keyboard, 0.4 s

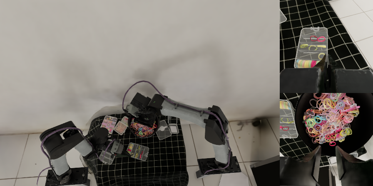R 31 883 367, -26 96 9, 25 -3 97, 32. L -74 967 214, 93 24 -28, -29 -1 -96, 1. Camera 993, -1 84 54, 100 2 0

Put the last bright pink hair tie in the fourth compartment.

R> d3 f20 w7 k1 l2 x1 L> x1
